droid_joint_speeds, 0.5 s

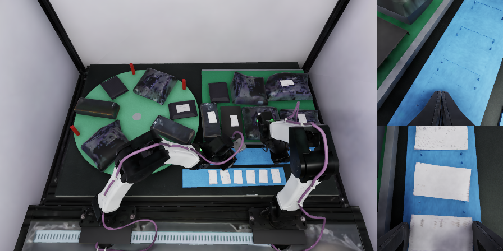R joints 5 100 46 -38 35 94, 256 -379 16, 2 -58 -82, -100 -3 0, 56. L joints -62 125 70 12 -1 0, 251 -168 16, 35 -64 -69, -88 -47 0, 0. Camera -166 -7 965, 51 2 -86, 2 -100 -2

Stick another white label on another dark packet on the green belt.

[0.00, -0.12, 0.11, -0.23, 0.00, 0.00, 0.41, 0.00, 0.00, 0.00, 0.00, 0.00, 0.00, 1.00]
